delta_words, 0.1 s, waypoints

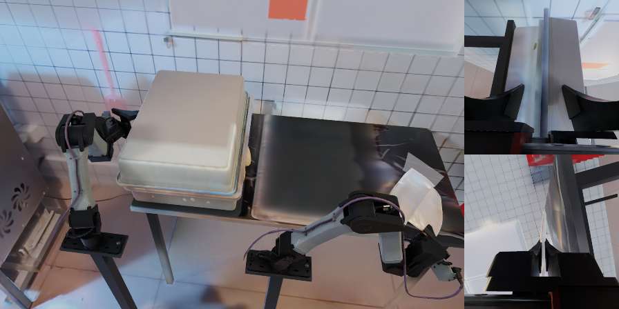R 648 1008 627, 76 18 63, -25 97 2, 5. L -364 970 1116, 57 1 82, -1 -100 2, 86. Camera 1081, 0 72 69, 100 -1 0

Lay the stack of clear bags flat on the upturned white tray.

R left 6 up 39 away 9 ccw 1 tipright 6 close 5 L right 7 down 3 near 3 tipnear 1 cw 1 open 1
